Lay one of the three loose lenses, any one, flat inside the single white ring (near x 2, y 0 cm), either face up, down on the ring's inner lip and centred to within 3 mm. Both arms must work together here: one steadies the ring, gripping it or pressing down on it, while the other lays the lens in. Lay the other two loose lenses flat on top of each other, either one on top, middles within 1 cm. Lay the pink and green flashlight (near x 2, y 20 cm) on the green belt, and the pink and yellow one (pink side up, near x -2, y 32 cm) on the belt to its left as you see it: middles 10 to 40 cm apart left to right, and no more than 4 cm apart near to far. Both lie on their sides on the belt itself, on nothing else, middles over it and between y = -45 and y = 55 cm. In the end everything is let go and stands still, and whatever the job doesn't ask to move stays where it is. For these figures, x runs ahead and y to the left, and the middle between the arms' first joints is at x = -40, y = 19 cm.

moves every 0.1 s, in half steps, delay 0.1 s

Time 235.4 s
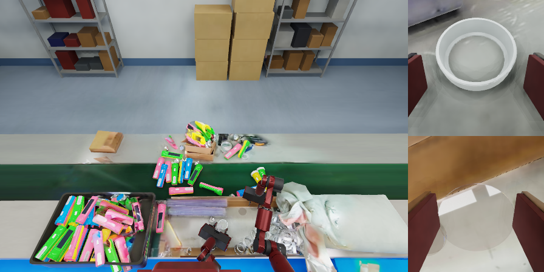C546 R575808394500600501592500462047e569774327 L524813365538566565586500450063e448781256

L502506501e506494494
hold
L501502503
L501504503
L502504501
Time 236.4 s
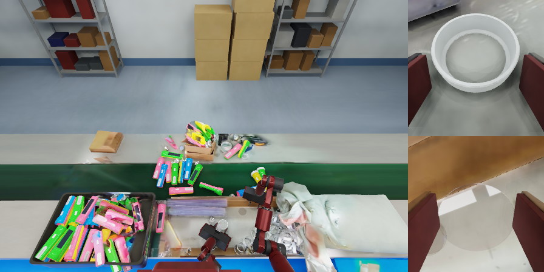C546 R575808394500600501592500462047e569774327 L524814365538566565586500450057e449781256

L500500500500500500495
L500500500500500500495
L500500500500500500495
L500500500500500500495
L500500500500500500495
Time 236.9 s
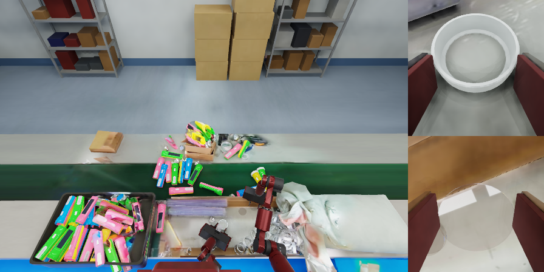C546 R575808394500600501592500462047e569774327 L524814365538566565586500450049e449781256

L500500500500500500495
L500500500500500500495
L500500500500500500508
hold
hold
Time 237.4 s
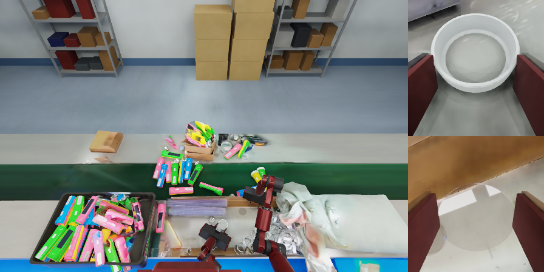C546 R575808394500600501592500462047e565775324 L524814365538566565586500450049e449781256

hold
R446502470498502503500e470510480
R332496399491508513500e405526437
R255484337484510521500e360528400
R301476355486508517500e382514410
R410486433495502508500e446504455
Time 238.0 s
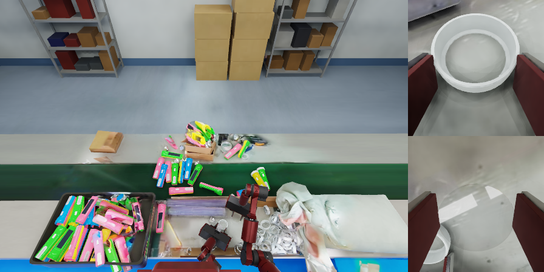C546 R542806373491599494589506455047e552778315 L524814365538566565586500450049e449781256

R483496486
hold
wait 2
R490504505502502497500e498500499
R470512517507508485500e495502497
R458518525511510479500e495502497
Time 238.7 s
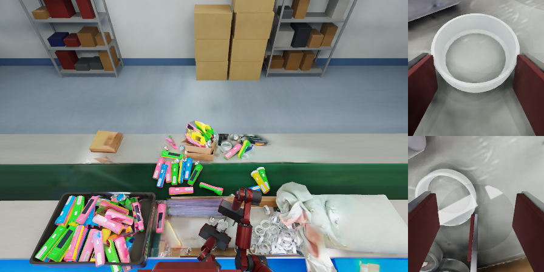C546 R533806369493600496587504452047e545778310 L524814365538566565586500450049e449781256

R464514519510506485500e497502498
R483506508504502493500e498502499
hold
hold
hold
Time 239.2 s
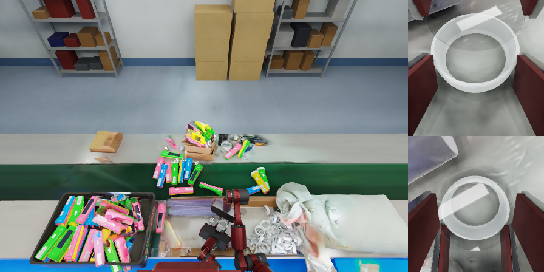C546 R528808371500600500586500450047e545779309 L524814365538566565586500450049e449781256

hold
R499504497
R499506494
R499506497
R499506497
R498506496
R498506496
R499504497
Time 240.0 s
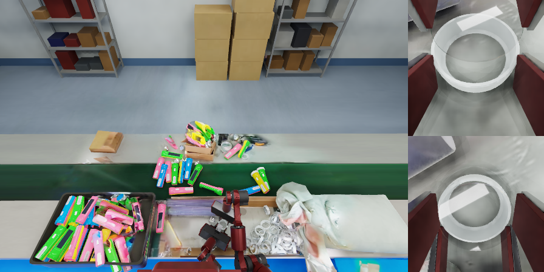C546 R528809371500600500586500450047e545779308 L524814365538566565586500450049e449781256

R499504497
R499504497
R499504497
R498504499
R498504499
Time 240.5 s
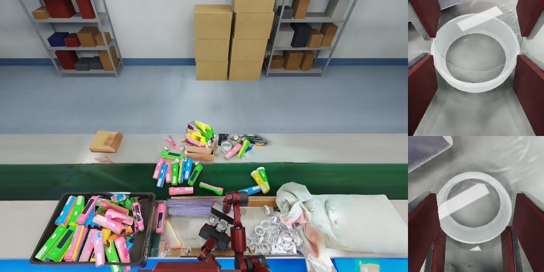C546 R528810370500600500586500449047e544780307 L524814365538566565586500450049e449781256

R500504500
R500504500
R500506500
R500506500
R501504498
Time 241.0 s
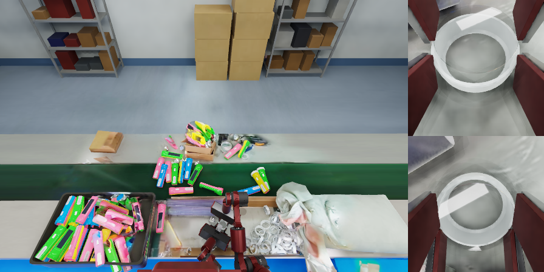C546 R527811370500600500586500450047e544780307 L524814365538566565586500450049e449781256

hold
hold
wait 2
R499504502502500501500
R499508502
R500506500502500501514
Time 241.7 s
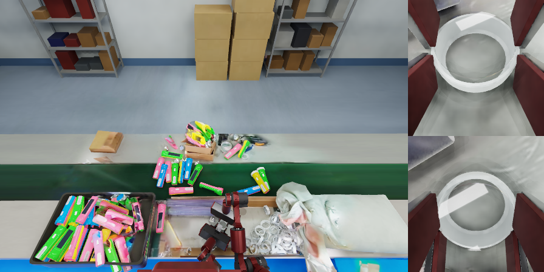C546 R527812370500600501586501450047e544780306 L524814365538566565586500450049e449781256

R500502500500500500508
hold
hold
hold
hold
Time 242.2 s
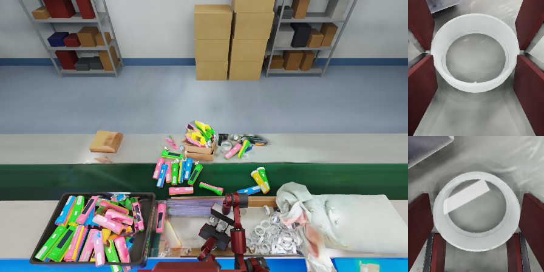C546 R527813370499600501586501450055e544781306 L524814365538566565586500450049e449781256

hold
R500488500
R500476500
R499472502
R499470502
R500480500
R500492500
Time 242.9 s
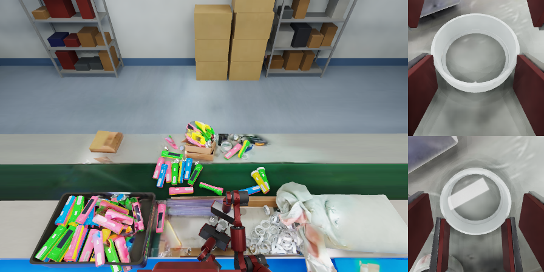C546 R527807370500600501586501449055e544779308 L524814365538566565586500450049e449781256

hold
hold
hold
L500500500500500500516
L500500500500500500516
hold
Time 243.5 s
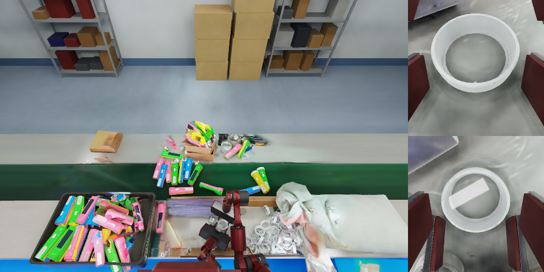C546 R527807370500600501586501450055e544779309 L524814365538566565586500450063e449781256

hold
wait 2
R499494502 L498488496
R498486503 L494478494
R498482506 L495474492
R500490504e500496507 L499486494e494506506
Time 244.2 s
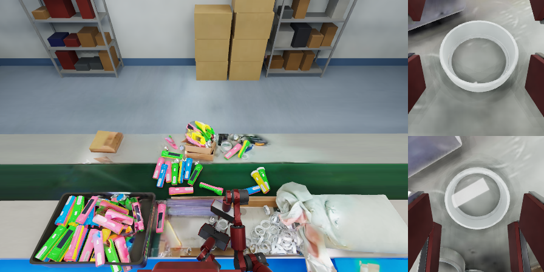C546 R527805370500600501586501450055e544778310 L523811365538566566587501450065e449781255

R499492502 L499486494
R498486503500500500537 L496480495
R498482506500500500537 L495474492
R500482504500500500514 L497474491
R498484503 L495476492e511490486
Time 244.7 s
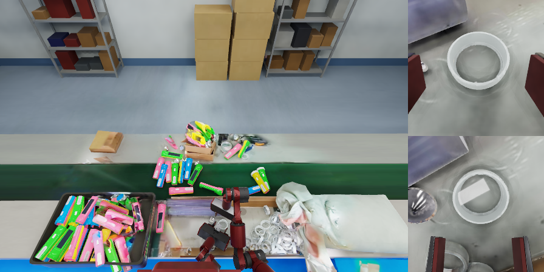C546 R527801371500600501586501450092e543776312 L523806363538566565587500450065e449781255

R499492502 L498486496e509492489
L501496498
hold
hold
hold
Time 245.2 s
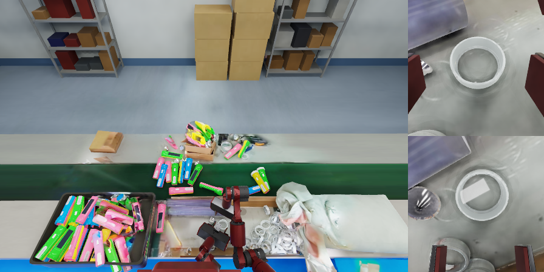C546 R526800372500600501586501450092e543775313 L522804362538566565587500450065e450779253

hold
hold
hold
hold
hold
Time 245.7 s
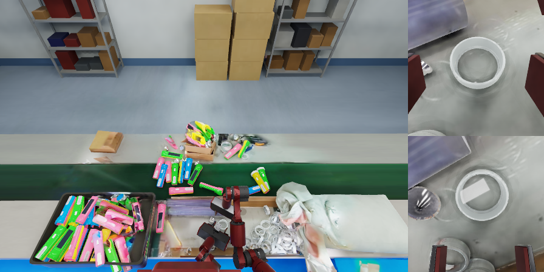C546 R526800372500600501586501450092e543775313 L522803362538566565587500450065e451779253

hold
hold
hold
hold
hold
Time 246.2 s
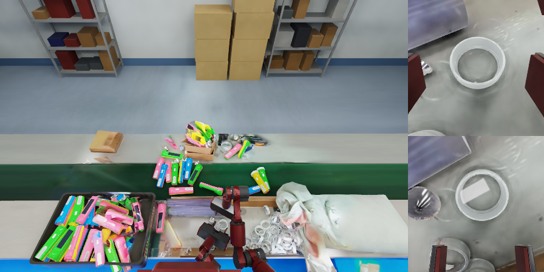C546 R526800372500600501586501450092e543775313 L522803362538566565587500450065e451779253

done
